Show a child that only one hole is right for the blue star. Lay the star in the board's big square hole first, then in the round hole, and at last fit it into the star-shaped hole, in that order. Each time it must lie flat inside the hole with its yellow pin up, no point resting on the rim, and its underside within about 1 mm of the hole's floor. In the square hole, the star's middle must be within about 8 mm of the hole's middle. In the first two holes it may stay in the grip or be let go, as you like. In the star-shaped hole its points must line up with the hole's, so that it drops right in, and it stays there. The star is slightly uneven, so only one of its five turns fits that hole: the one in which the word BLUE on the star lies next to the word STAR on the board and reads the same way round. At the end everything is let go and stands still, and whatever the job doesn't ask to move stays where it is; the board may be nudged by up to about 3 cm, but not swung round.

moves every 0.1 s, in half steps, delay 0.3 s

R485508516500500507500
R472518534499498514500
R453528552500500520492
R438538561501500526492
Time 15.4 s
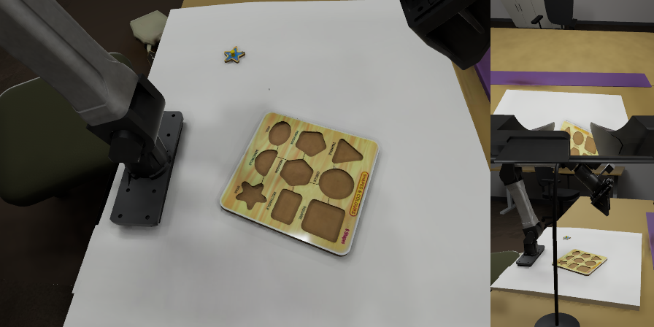C559 R538546302577564494494498400074

R427544560498504529500
R438542536498508526500
R435552533497508530493
R432558534497510533494
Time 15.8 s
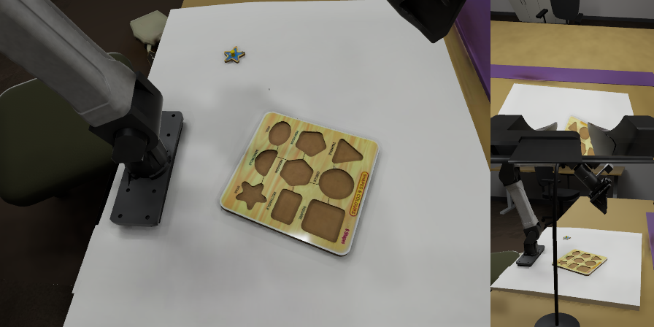C559 R533547313574568498499498400067

R422564544495508536500
R433558535496506532500
R434560530495508534494
R433562532492508537494
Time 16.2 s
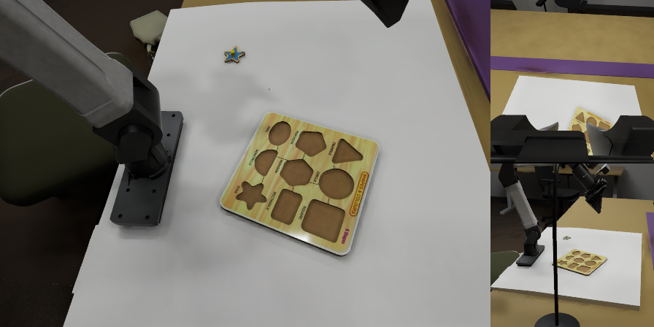C559 R526550322567574499500499400060

R426568542491508541500
R437562533492506537500
R438558528493508535493
R436556532492508534493
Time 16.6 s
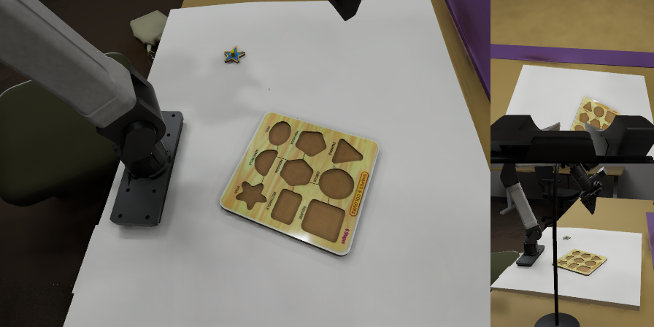C559 R518555330558581500501499400054

R430560542491506538500
R440554532492504534500
R443552529493506532493
R439550534494506531493
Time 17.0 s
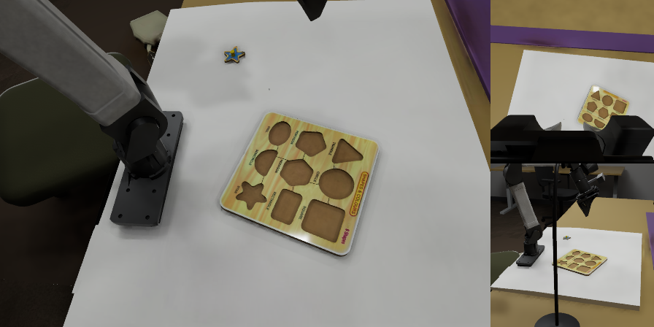C559 R511560338547588500502498400048

R431558548495504536500
R439552537495502534500
R441554535495504534494
R438554536496504532494
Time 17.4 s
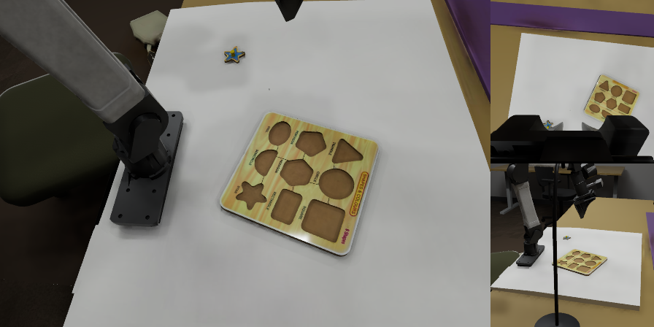C559 R505565346537593499503498400041

R431562545495502534500
R439554534494502531500
R442560534494502528495
R443562535494504528495
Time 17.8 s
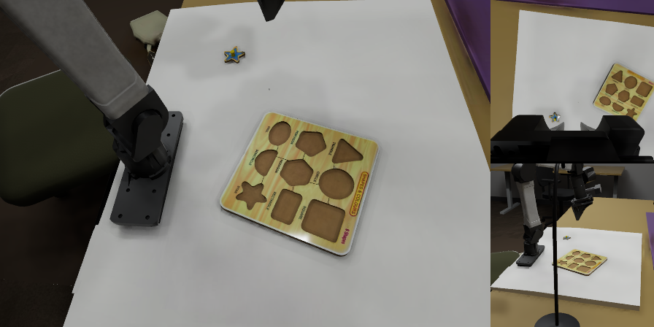C559 R498571353527596499504498400035

R443568539494504528500
R449562534496502525500
R459558527497504520500
R467552520498504519500
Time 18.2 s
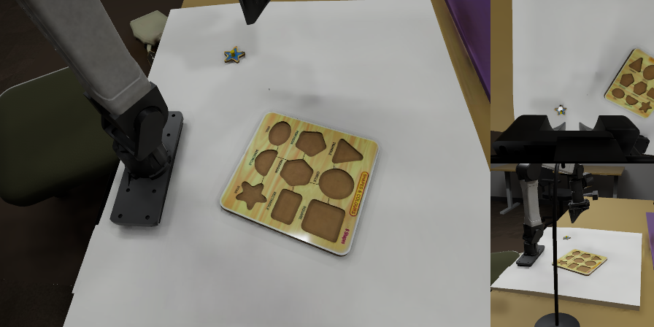C559 R491577360516599498505497400030

R470552517497502518500
R470550513495502516500
R471544508496500515500
R475536503496500512500
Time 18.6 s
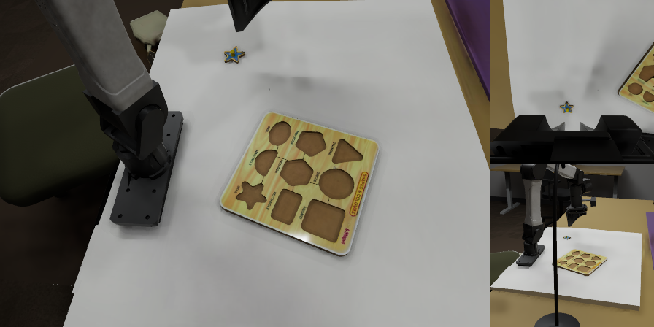C559 R487583364509600498505498400030

R478534499494502511500
R481536495496502509500
R482538494494502508500
R480540493493500510500
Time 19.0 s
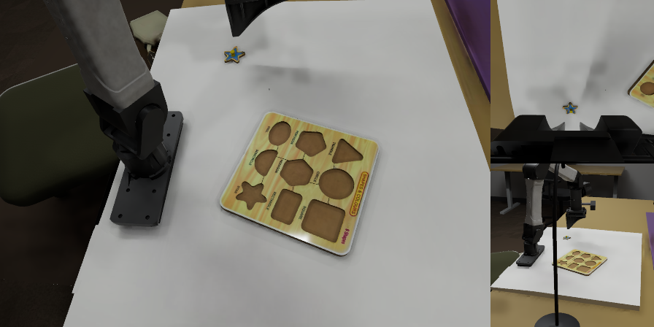C559 R486586367506600499505499400030

R482536494494500508500
R482530494494500508500
R482524491494500508500
R483522490494500508500
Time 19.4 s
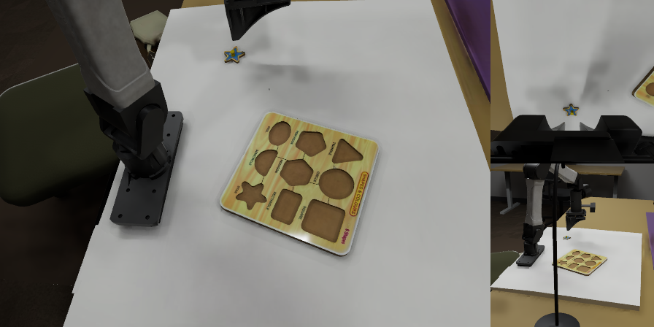C559 R486589367506600500505499400030

R483522490492500507500
R483522490491500508500
R484518491492500507500
R490510493495502506500
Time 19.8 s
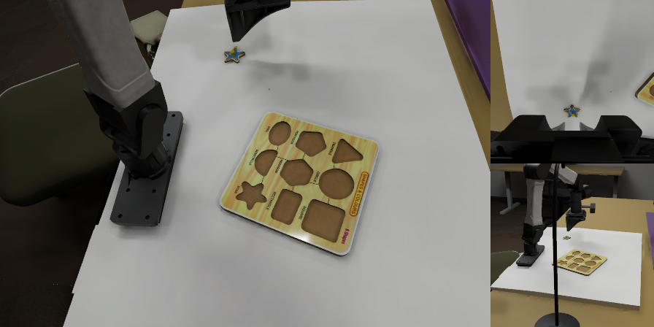C559 R485590367506600500505500400030

R495502494
R498498496
hold
R498500496
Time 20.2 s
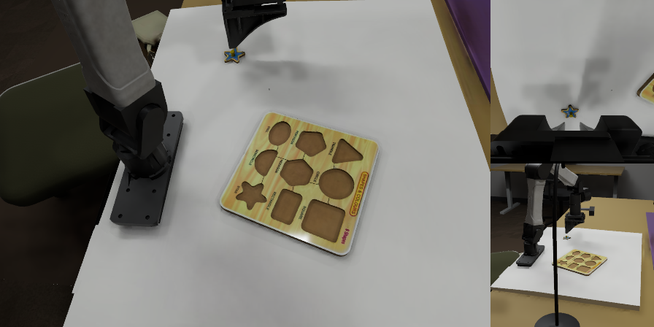C559 R484592367503600497505497400030

hold
R500508500
R500518503
R502528504
R504530505
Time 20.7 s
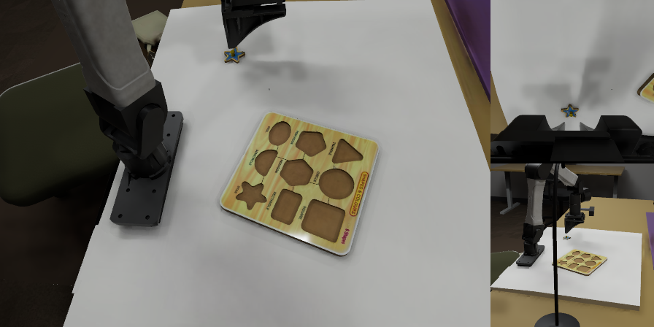C559 R483592366502600497504497400030

R507526510
R509520514505500496500
R509518514506500495500
R508520513506500495500
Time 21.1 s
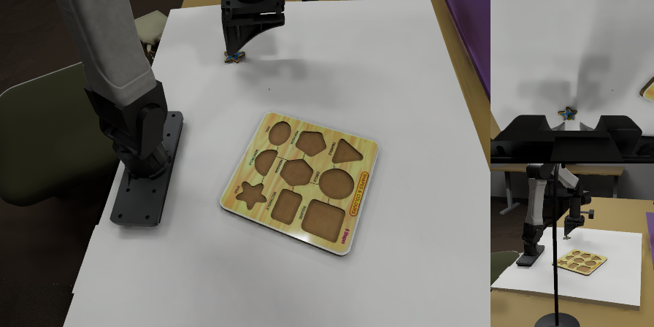C559 R482596365500600494504494400030

R507518510504498495495
R507514510504498495495
R509510512504498495495
R507506510504498495500
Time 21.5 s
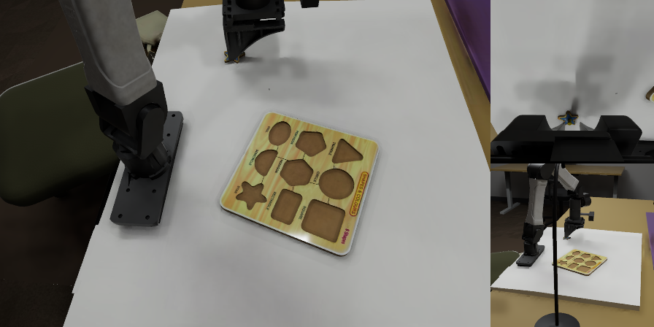C559 R483599366501600495504495400027

R506504509504498495493
R506504509
R505504506502498497494
R505502506
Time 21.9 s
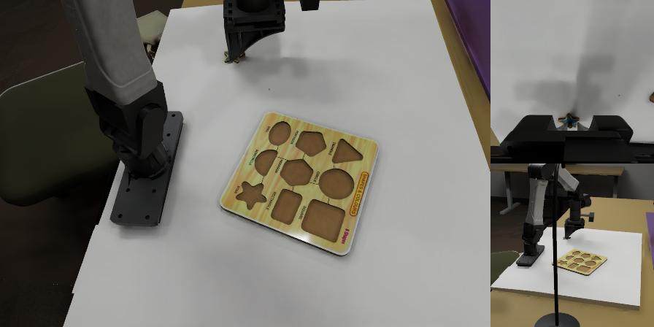C559 R483600366501600495504495400020

R505502504501500498484
R503500502501500498487
R502500501500500500494
R502500501500500500494
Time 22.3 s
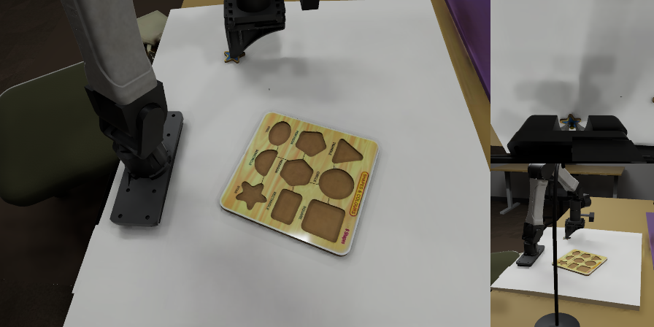C559 R483600367502600497504496400007

R502500501500500500494
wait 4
R500490500
R500480500
R500470500
R500462500
R505448486501494498494
R511440473501488498494
R518438446501482498494
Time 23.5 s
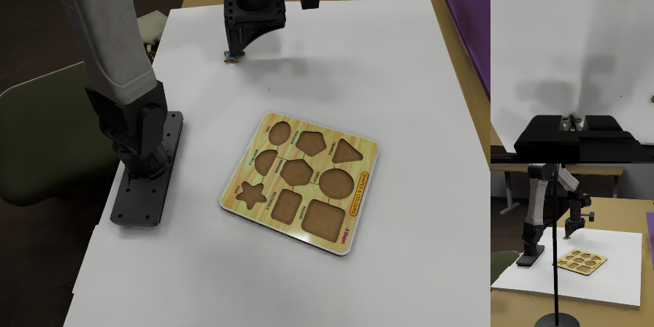C559 R483599367501600496504496400007

R528442426504480498494
R534448413503480500494
R528462403500476500494
R520474397497472500494
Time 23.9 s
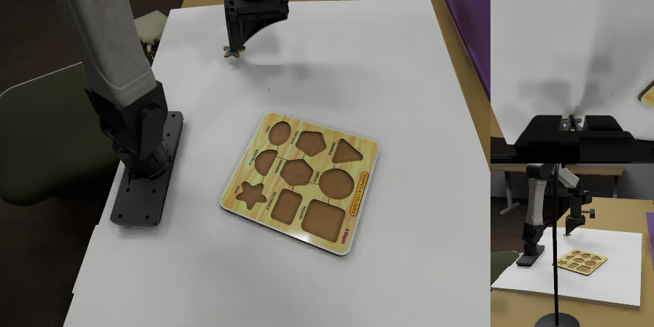C559 R486593363502600497509497400007

R516480396496468502494
R519480396499468502494
R523482400499466502494
R522484401500466500494
